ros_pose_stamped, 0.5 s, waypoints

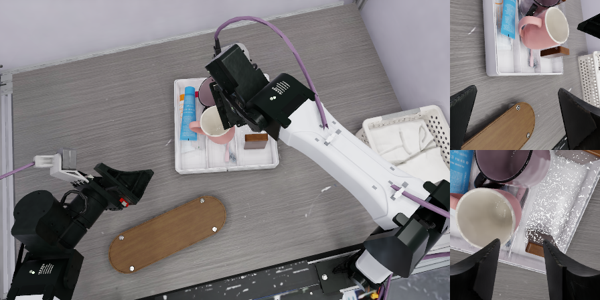R 409 -94 166, 55 7 -83, 14 -99 1, 45. L 315 153 165, 73 -58 -37, -18 -68 71, 89. Camera 151 -18 774, 27 -4 -96, -22 -97 -2
right_pose: {position: {x: 0.4085, y: -0.0941, z: 0.1659}, orientation: {x: -0.955, y: -0.069, z: -0.287, w: 0.017}}
right_gripper: {position: 0.0452}
left_pose: {position: {x: 0.3152, y: 0.1535, z: 0.1647}, orientation: {x: 0.824, y: 0.079, z: 0.403, w: 0.389}}
left_gripper: {position: 0.0894}

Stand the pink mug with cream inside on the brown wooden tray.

right_pose: {position: {x: 0.4318, y: -0.0749, z: 0.1559}, orientation: {x: -0.963, y: -0.120, z: -0.239, w: -0.041}}
right_gripper: {position: 0.0441}
